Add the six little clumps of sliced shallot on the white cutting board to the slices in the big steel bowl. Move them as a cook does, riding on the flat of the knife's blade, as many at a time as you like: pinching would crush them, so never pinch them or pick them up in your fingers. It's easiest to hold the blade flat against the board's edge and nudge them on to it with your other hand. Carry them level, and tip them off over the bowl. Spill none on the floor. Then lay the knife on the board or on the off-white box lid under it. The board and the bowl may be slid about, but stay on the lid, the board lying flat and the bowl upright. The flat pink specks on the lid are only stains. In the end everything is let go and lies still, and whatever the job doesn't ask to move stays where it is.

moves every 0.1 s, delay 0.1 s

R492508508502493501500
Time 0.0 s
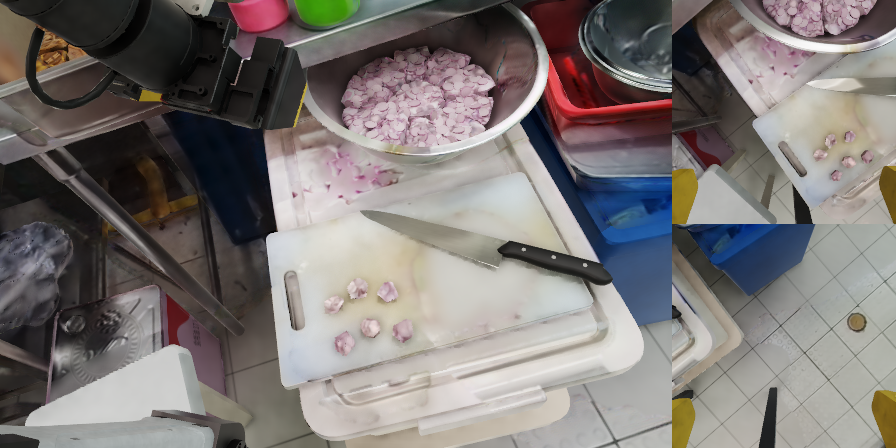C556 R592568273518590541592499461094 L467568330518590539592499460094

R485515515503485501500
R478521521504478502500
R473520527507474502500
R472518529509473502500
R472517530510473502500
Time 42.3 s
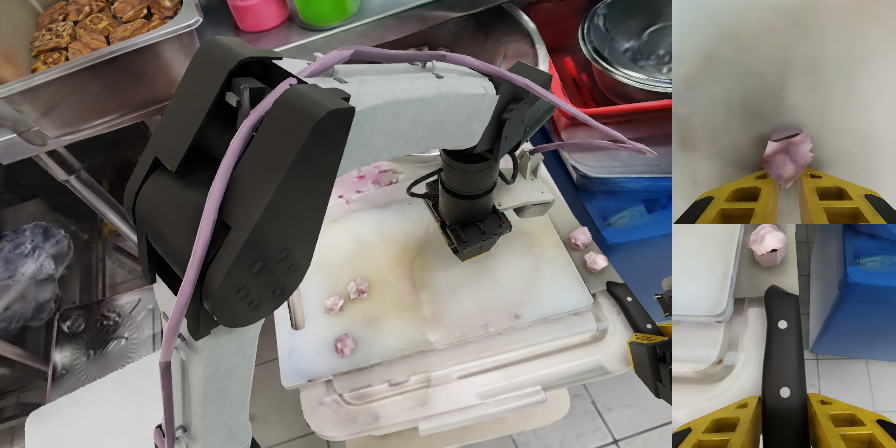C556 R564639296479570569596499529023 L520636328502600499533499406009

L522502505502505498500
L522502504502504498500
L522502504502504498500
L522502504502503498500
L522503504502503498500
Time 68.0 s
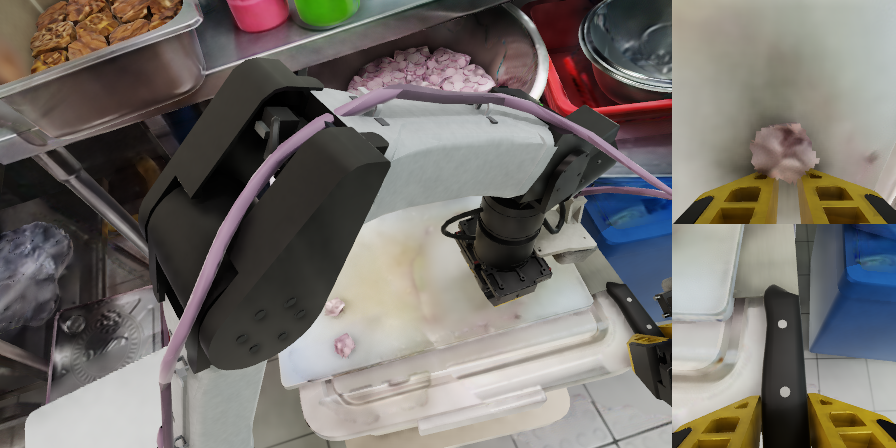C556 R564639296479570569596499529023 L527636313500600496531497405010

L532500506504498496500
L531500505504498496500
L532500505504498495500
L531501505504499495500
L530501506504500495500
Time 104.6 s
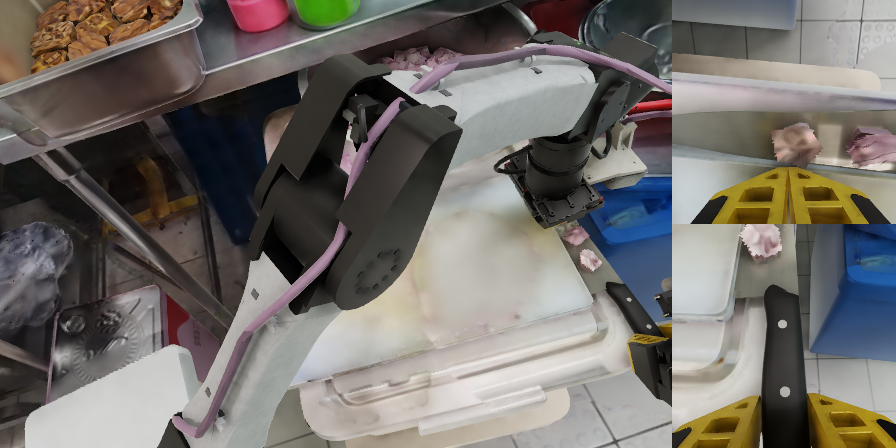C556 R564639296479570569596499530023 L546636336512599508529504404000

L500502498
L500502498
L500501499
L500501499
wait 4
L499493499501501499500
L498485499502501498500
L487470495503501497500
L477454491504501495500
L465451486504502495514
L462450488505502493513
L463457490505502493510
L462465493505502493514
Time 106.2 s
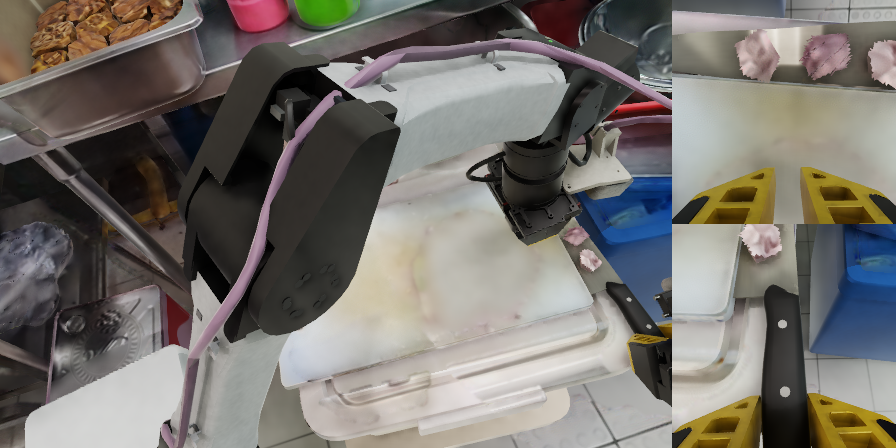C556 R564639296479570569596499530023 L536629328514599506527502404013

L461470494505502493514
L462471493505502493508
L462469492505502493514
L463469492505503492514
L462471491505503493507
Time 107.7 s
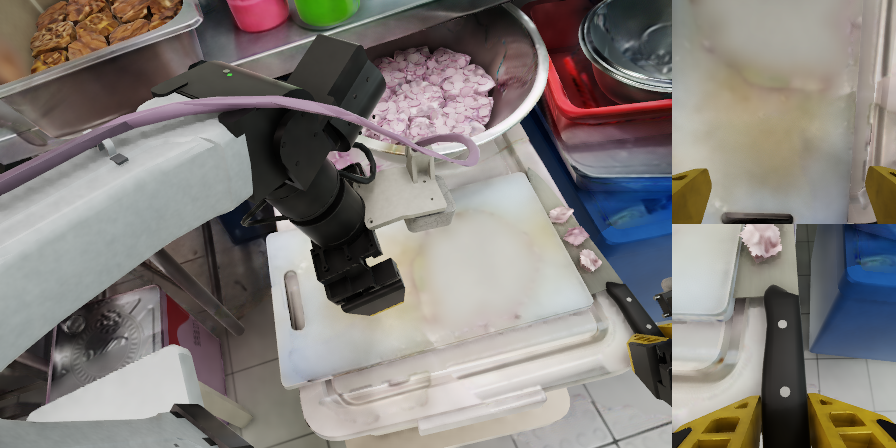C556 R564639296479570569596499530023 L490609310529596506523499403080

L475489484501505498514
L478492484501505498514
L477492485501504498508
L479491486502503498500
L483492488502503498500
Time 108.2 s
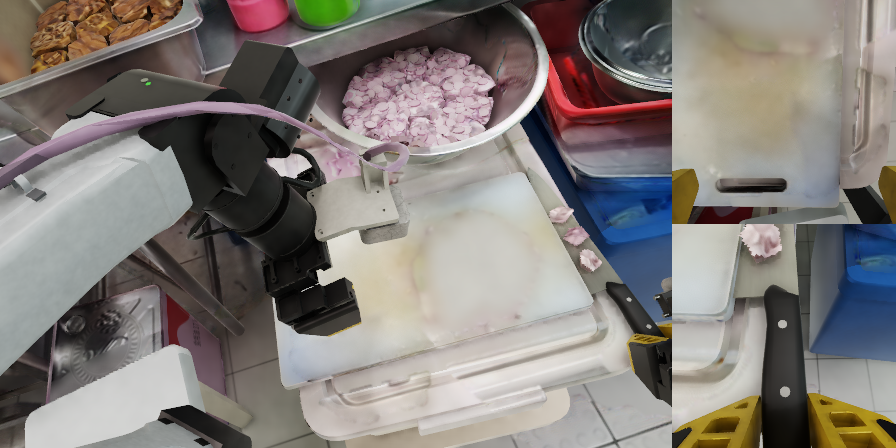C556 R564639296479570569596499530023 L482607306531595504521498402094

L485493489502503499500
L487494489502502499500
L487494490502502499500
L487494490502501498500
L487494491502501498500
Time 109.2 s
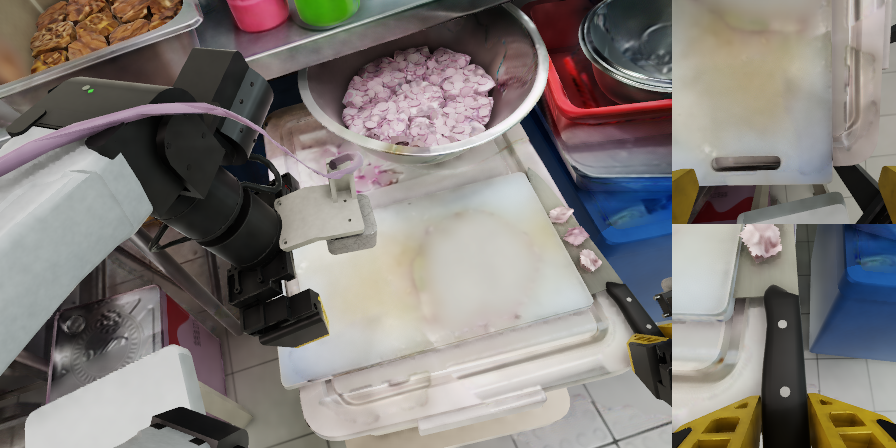C556 R564639296479570569596499530023 L477605304532595503518497402094

L496497495
L496497496
L497498498
hold
hold
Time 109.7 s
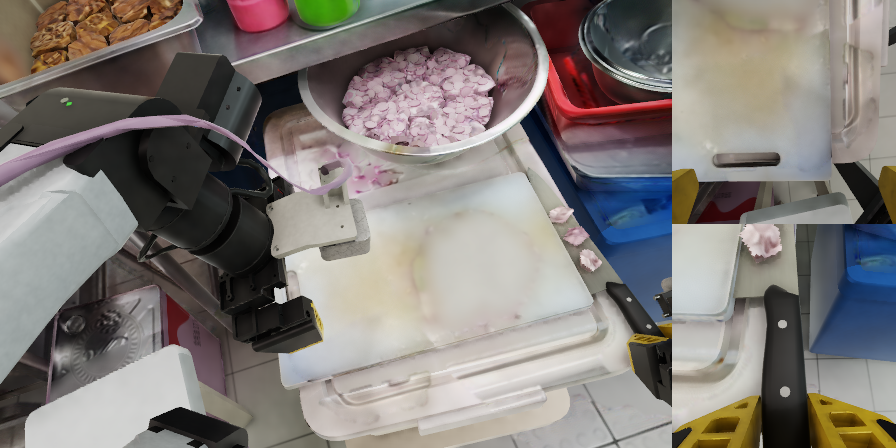C556 R564639296479570569596499530023 L476604302533594505518499402094

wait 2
R502492500
R503483501
R504467501
R504453503
R504445501
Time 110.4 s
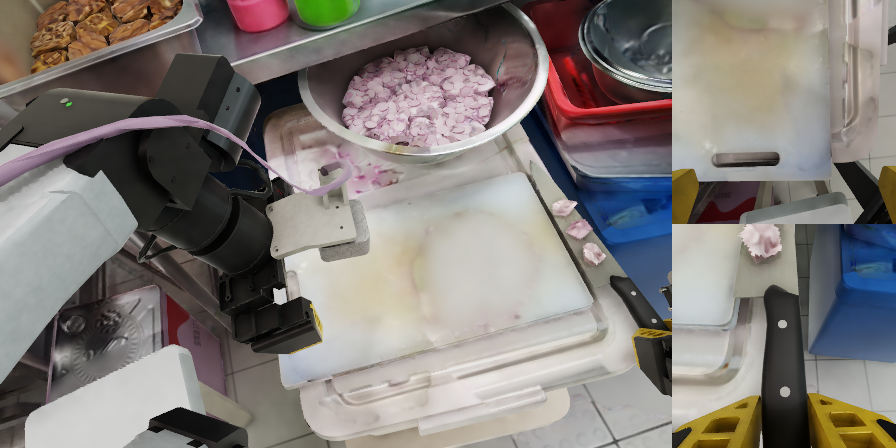C556 R564630297480568570595498530023 L476604302533594505518499402094

R503445496498500502490
R500451494495500503490
R498455494493500504490
R495461504493499503490
R492463512493499503490
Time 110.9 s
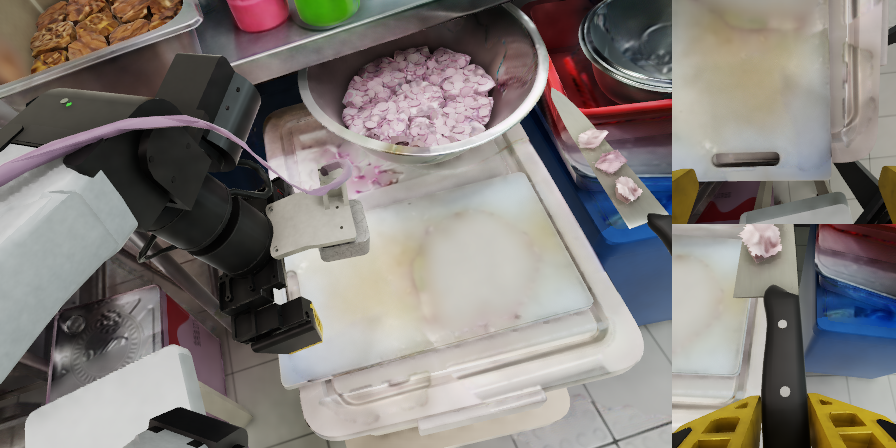C556 R566607301481566573596496529023 L476604302533594505518499402094

R486473520494496503490
R481483526493494503490
R486496518493496502490
R483502519494492502490
R479502522495489501490
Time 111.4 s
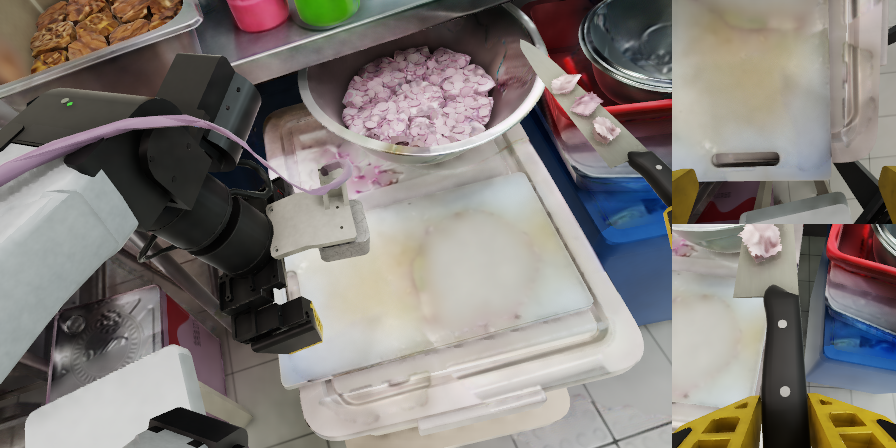C556 R561598311474568569593498537023 L476604302532594505518499402094

R478500524497487501490
R473499526498483501490
R470499526499481501490
R471499525499482501490
R469501525499481501490
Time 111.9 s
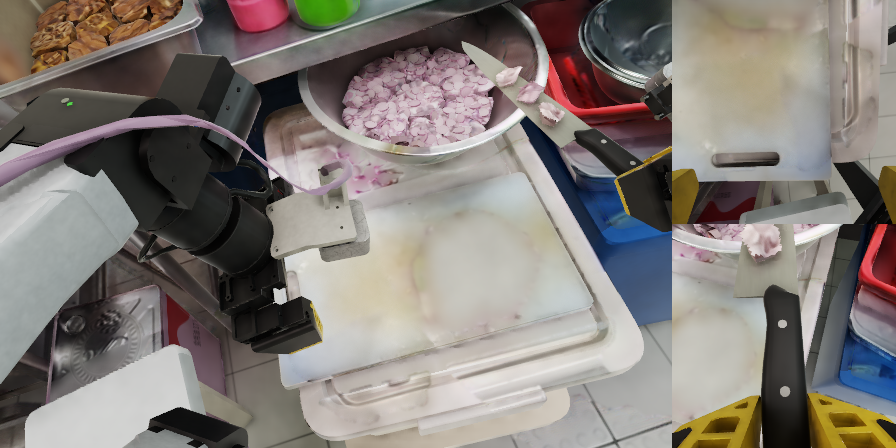C556 R552598324462569561585499553023 L476604302532594505518499402094

R469502525498480501490
R472501522499481501490
R472502523499480499490
R473504523499479497490
R479504527501478494490
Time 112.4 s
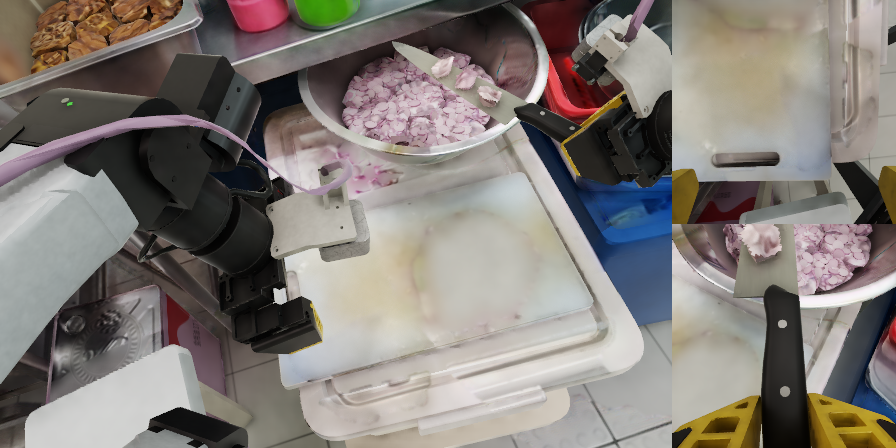C556 R543598337451570553571496570023 L476604302532594505518499402094

R485506525502479491490
R491508521502480489490
R493505524504482488490
R494505526506482486490
R496507522505482485490
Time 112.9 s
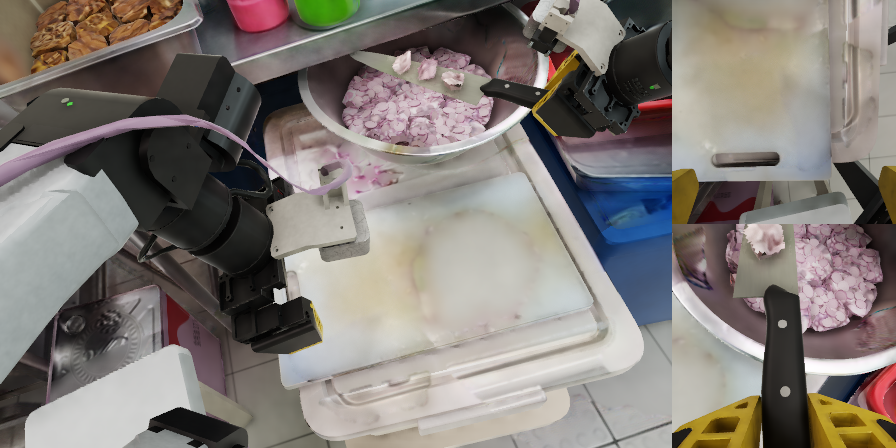C556 R540598351450572547551481584023 L476604302532594505518499402094

R498509518506484484490
R498512514507485484490
R498514511508487483490
R499513512510488483490
R500512508507491487490
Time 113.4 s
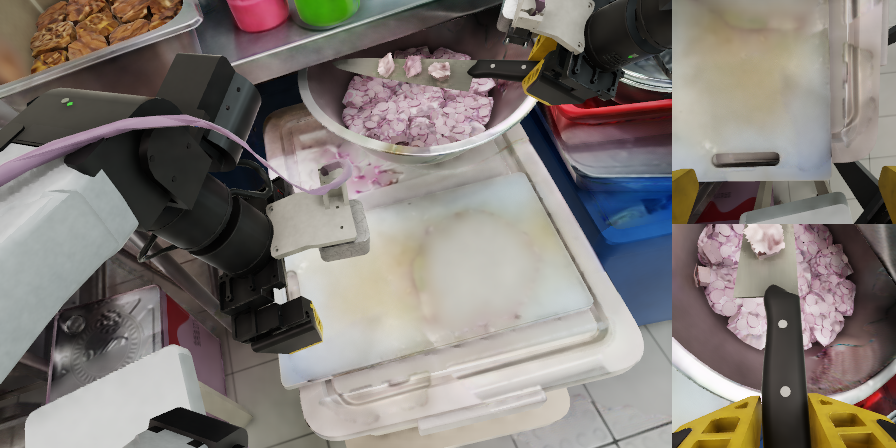C556 R540598360455574550530460587023 L476604302533594505518499402094

R501510512509492488490
R501510513509493489490
R500511514509494489490
R499513509505495492490
R499516508503496492490
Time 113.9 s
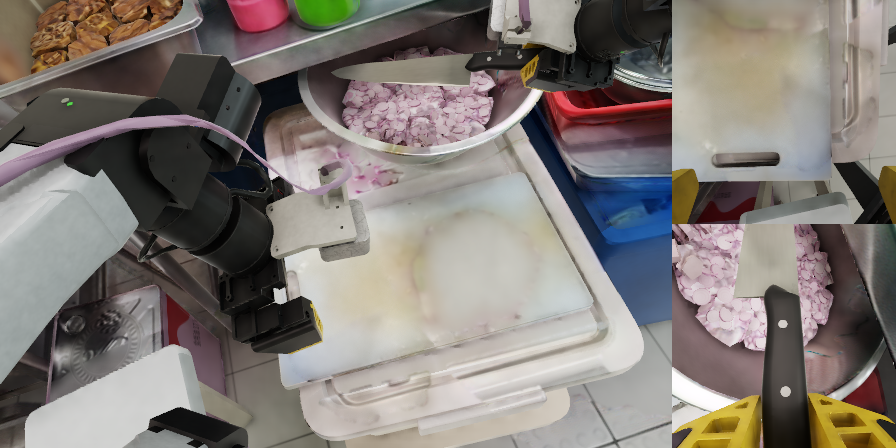C556 R540596365459572557517445582023 L476604302533594505518499402094

R500517507503496493490
R500518509504496492490
R500518509504496492490
R500516508504496492490
R500516505501497494490
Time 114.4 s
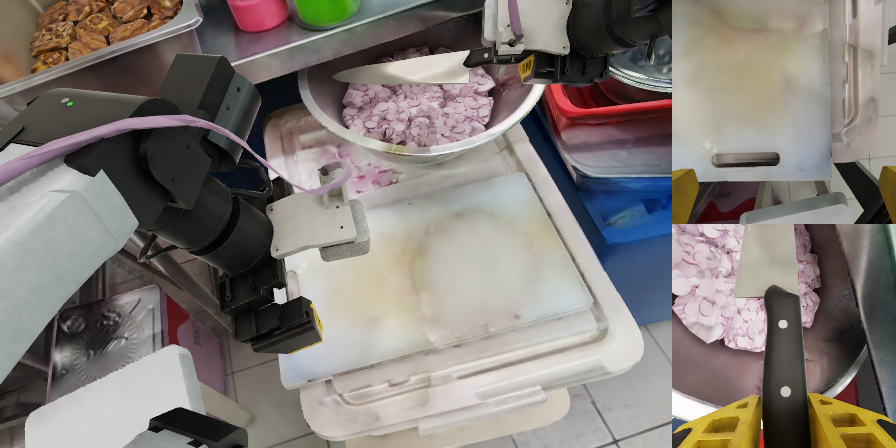C556 R540596368461569561508437577023 L476604302533594505518499402094

R500517503499499496490
R500518501497500498490
R500517500497500498490
R499517499496500498490
R499518499496500499490
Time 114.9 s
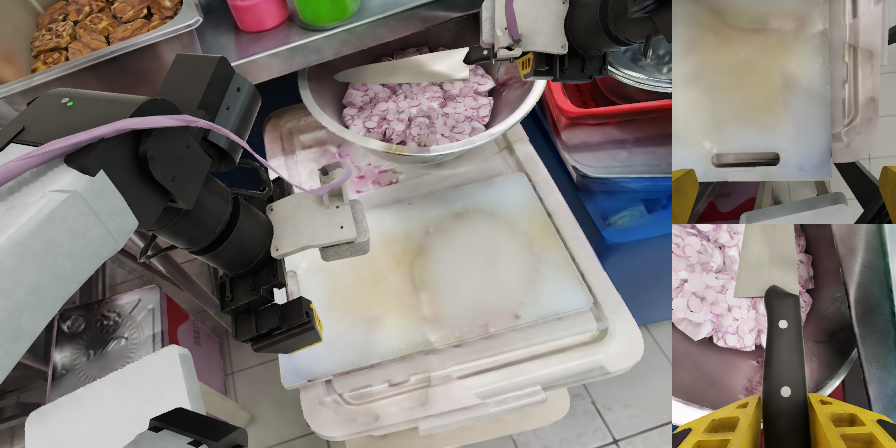C556 R540596369462569562505434575023 L476604302533594505518499402094

R499517499496501499490
R500512498497501499490
R501505499
hold
R500498500
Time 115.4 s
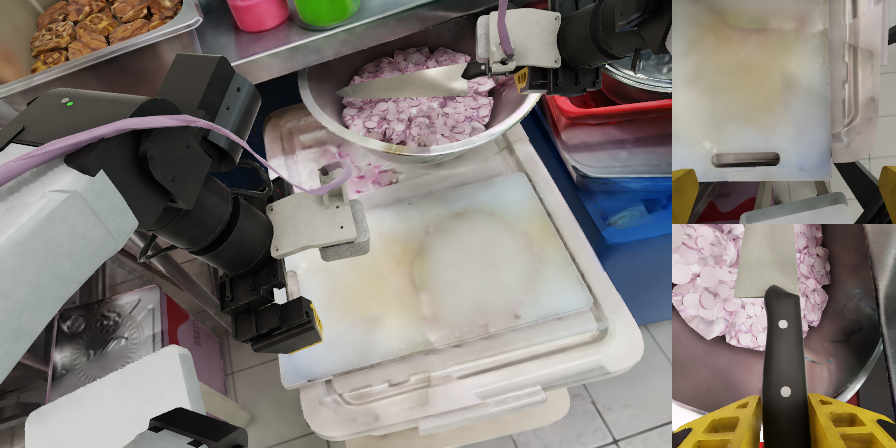C556 R540601369463571560505437578023 L476604302533594505518499402094

R500498500
R500498500
R500498500
R500498500
R500498500
R500498500
R500498500
R500498500
R500498500
R500498500
R500498500
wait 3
R503494488494503506490
R507490476488506511490
R509486464483508515490
R509480455481509518490
R511474450481510520490
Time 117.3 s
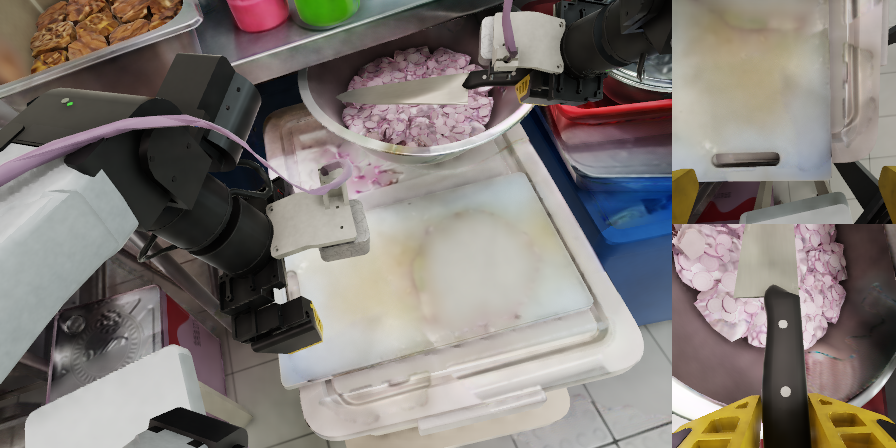C556 R541603363461576552516449585023 L476604302533594505518499402094

R509472448482510522490
R505477446482508523490
R501483445481507524490
R498488459486504519490
R492491460487502517490
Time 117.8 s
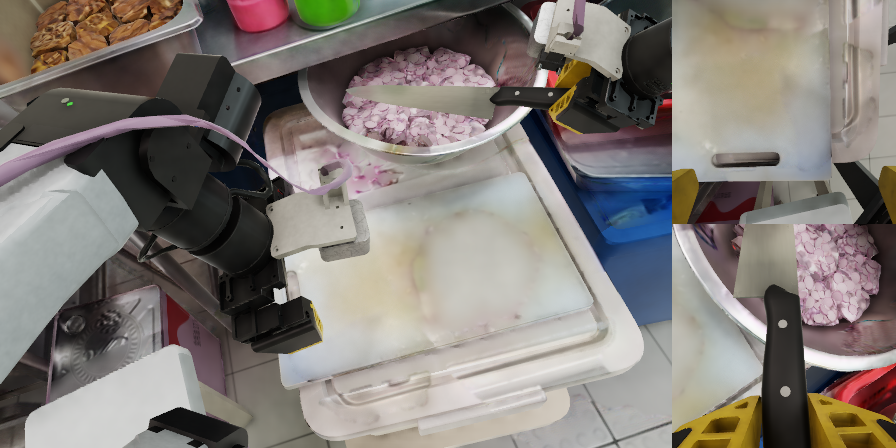C556 R545598345450576542536474589023 L476604302533594505518499402094

R487492457488501516490
R486492458489500515490
R482491459492499513490
R478491461494498511490
R474496457493497510490
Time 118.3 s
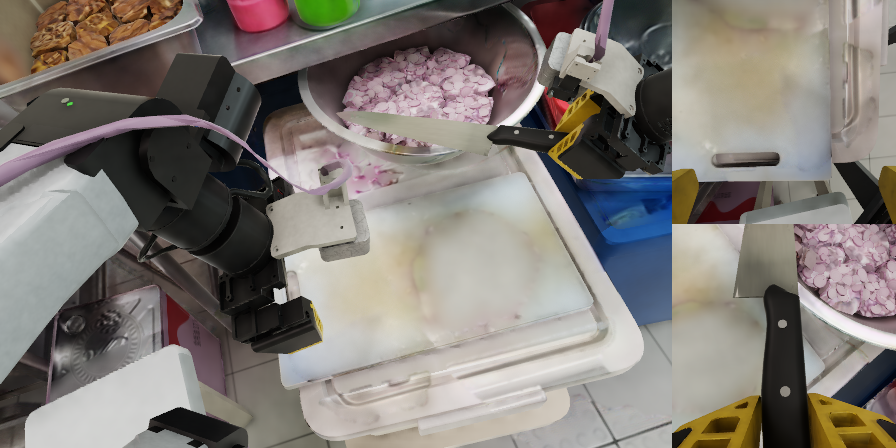C556 R541601332442575533541491591023 L476604302533594505518499402094

R480493470496497509490
R478500474497496508490
R479509474498496508490
R480514473497496507490
R484519478498497507490
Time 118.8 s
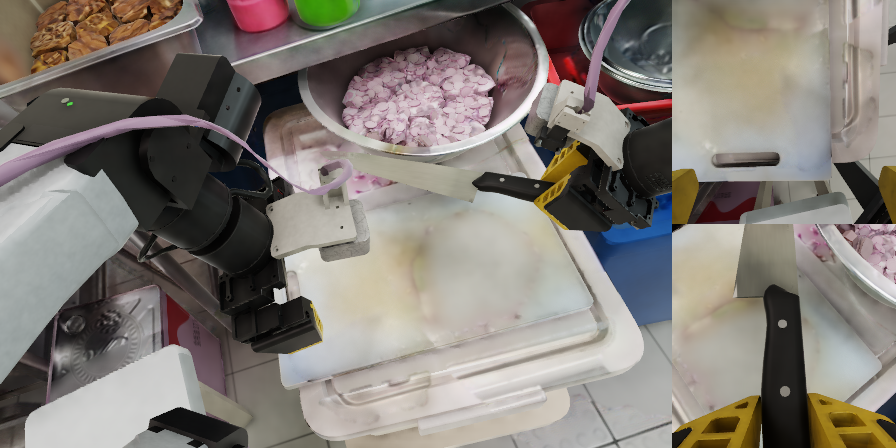C556 R535608320439575526539500592023 L476604302533594505518499402094

R489522487501497506490
R492526490503498506490
R494529493503498505490
R495527495503498505490
R495524498504498505490
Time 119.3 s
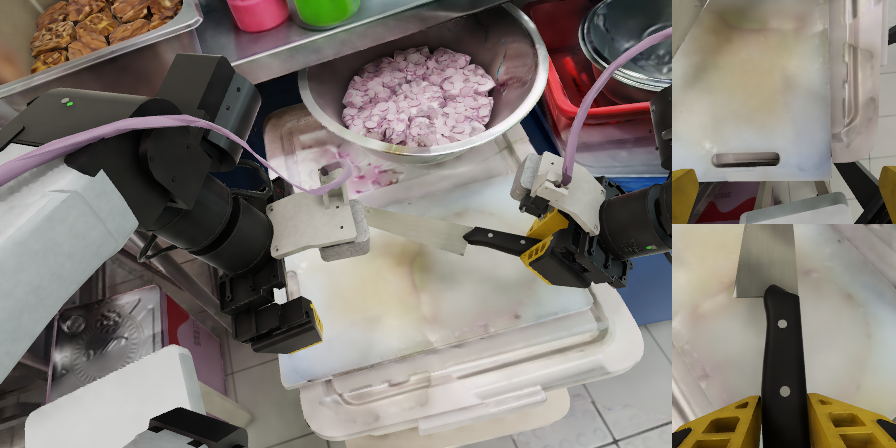C556 R534622315438574525539501592023 L476604302533594505518499402094

R495518499502498505490
R495519498500498505490
R496518497499498504490
R496518495498498504490
R496517493497498504490
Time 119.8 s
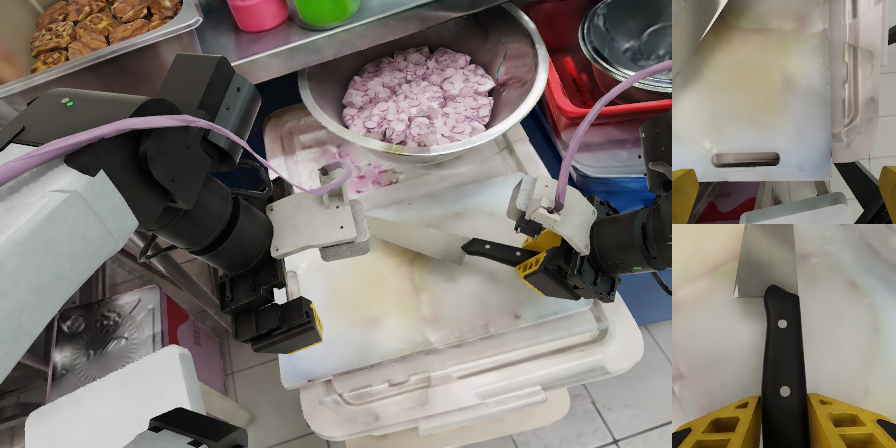C556 R534628316438573528539498592023 L476604302533594505518499402094

R496515494497498504490
R496514493497498504490
R496513493497498504490
R495513493497498503490
R496514493497498503490
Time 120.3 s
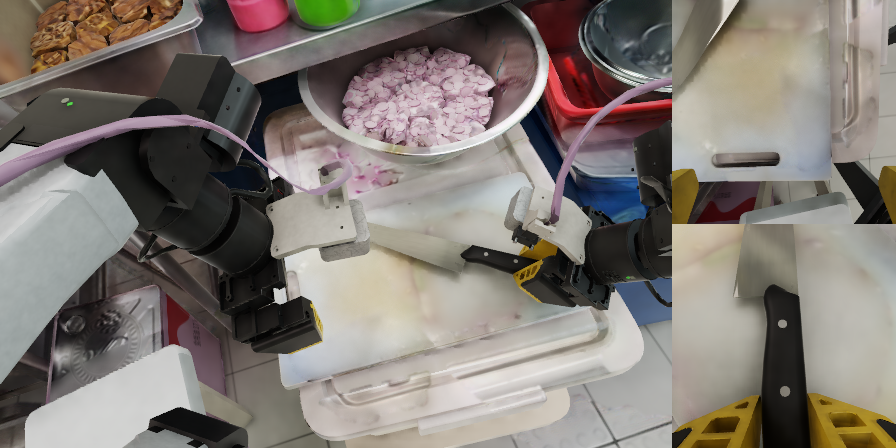C556 R534633316438573529539497592023 L476604302533594505518499402094

R496511493496498503490
R496509492496498503490
R495507492496498503490
R496506491496498503490
R496506491496498503490
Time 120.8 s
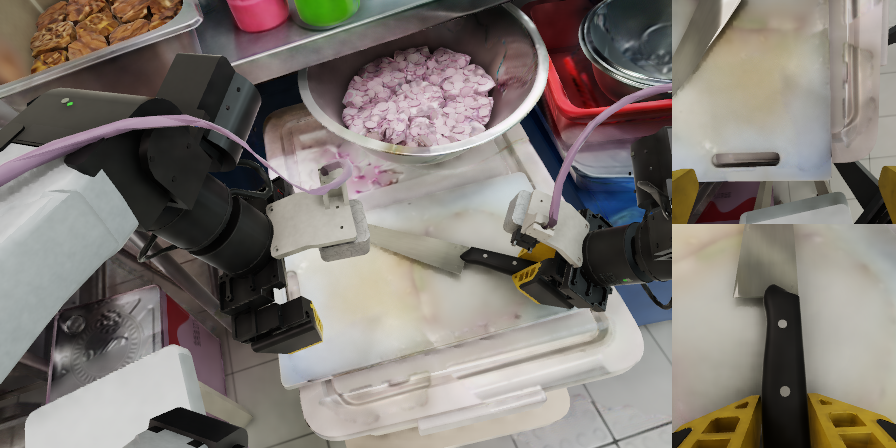C556 R534634317438573529539496592023 L476604302533594505518499402094

R496507491496498503490
R496506491496498503490
R497505492496498502490
R498503494497498501490
R499502495
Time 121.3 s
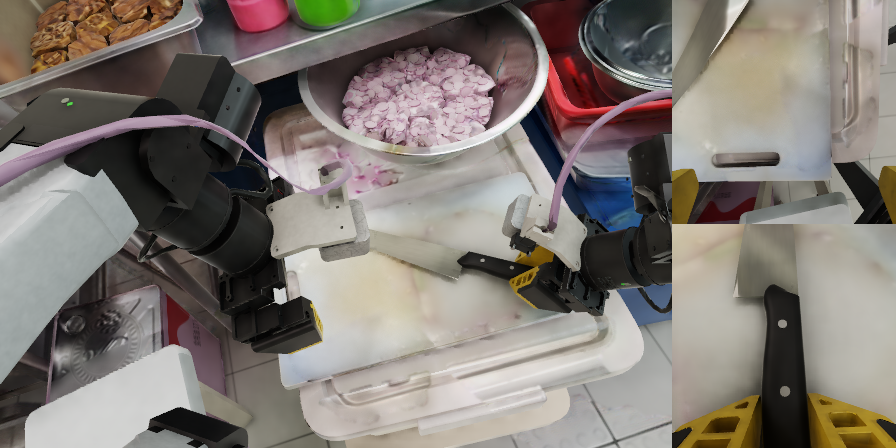C556 R532635315435571526538500593023 L476604302533594505518499402094

R500501498
hold
hold
hold
R502500502
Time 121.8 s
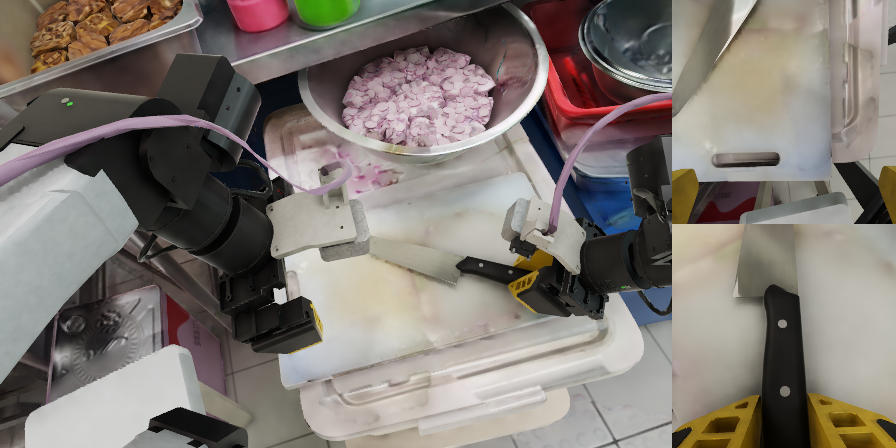C556 R532635314434571525537501593023 L476604302533594505518499402094

R502500502
R502500502
R502500502
R502500502
R502500502
R502500501
hold
R501500501
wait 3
R501500501500501499518
R501500501500501500518
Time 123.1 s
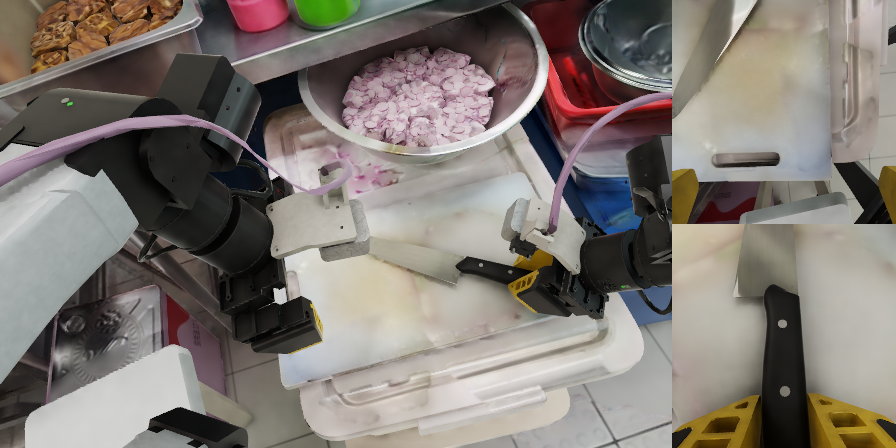C556 R532635314435572525536501593024 L476604302533594505518499402094

R501500500500501500515
hold
R498498500
R498498500
R500484499500500502519
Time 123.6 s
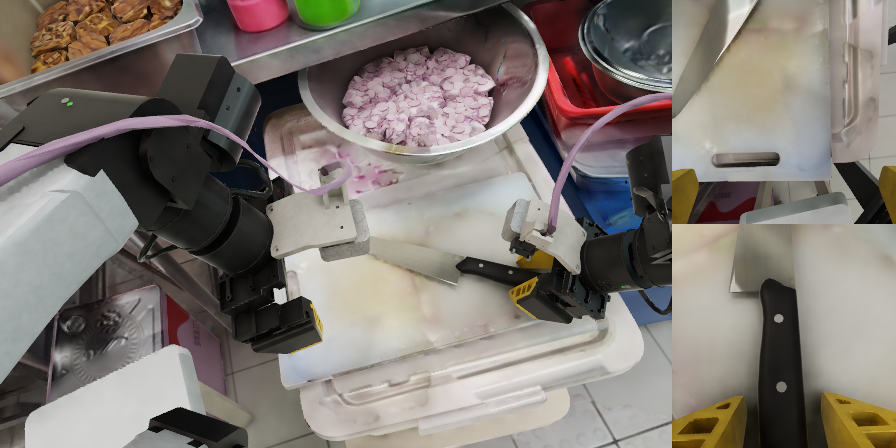C556 R533636314436573525537501593039 L476604302533594505518499402094

R501470498500500501519
R507451497501500501528
R511434496502499501519
R517426493502499501528
R520427488500499502519
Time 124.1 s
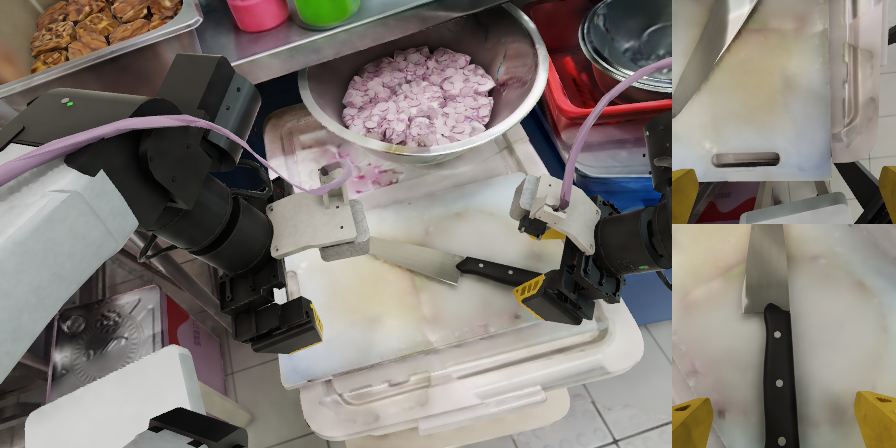C556 R535623315437573526538499593080 L476604302533594505518499402094

R513453484498498502510
R504476483496497503500
R497493484495497503500
R497496489497498503500
R497495494499498503500
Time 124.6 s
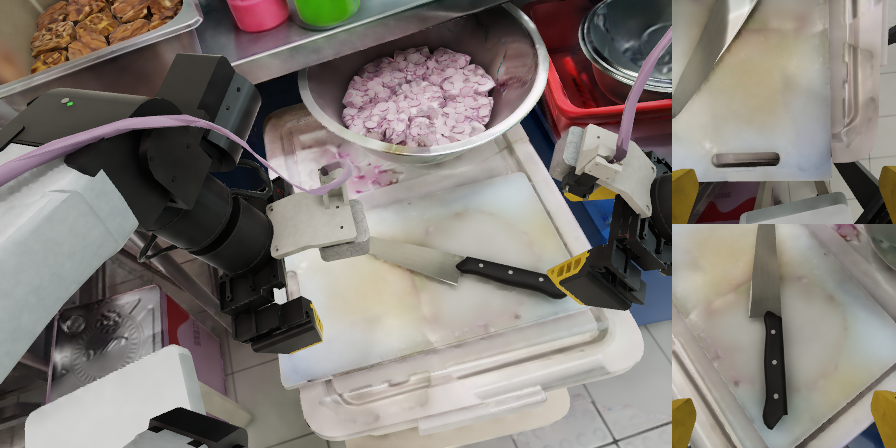C556 R539609313437573526538500592093 L476604302533594505518499402094

R498494496501498502500
R498494497
R499495499
R500495500
R501496500
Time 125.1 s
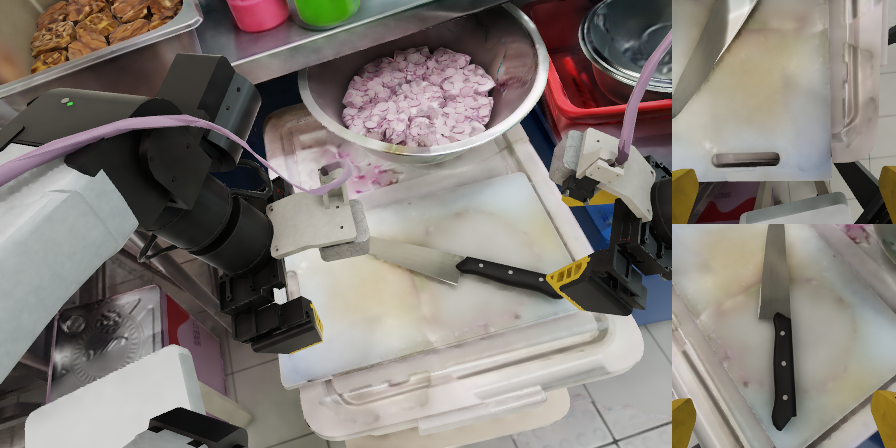C556 R539609312435572524536501593093 L476604302533594505518499402094

R501496501
R501498501
hold
hold
hold
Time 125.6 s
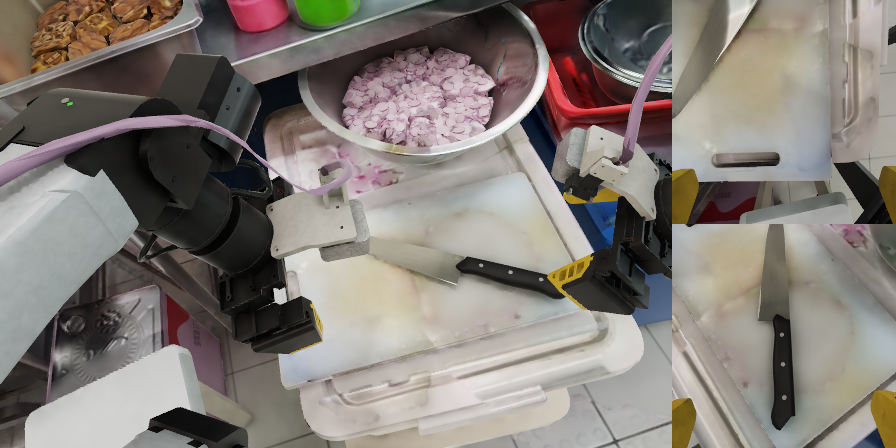C556 R539608312435572525536501593093 L476604302533594505518499402094

hold
hold
hold
hold
hold
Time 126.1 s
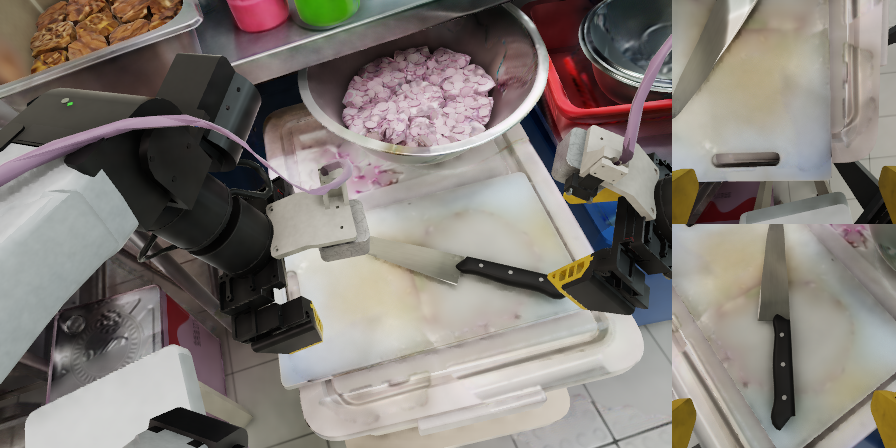C556 R539608312435572525536501593093 L476604302533594505518499402094

hold
hold
hold
hold
hold
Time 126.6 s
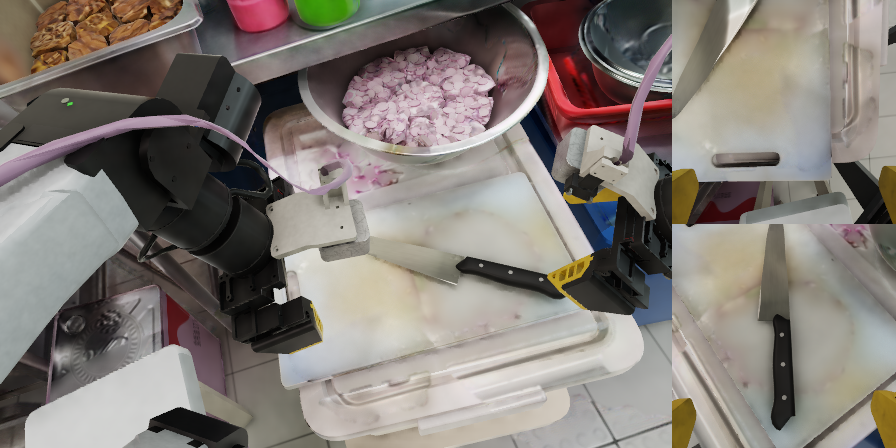C556 R539608312435572525536501593093 L476604302533594505518499402094

done
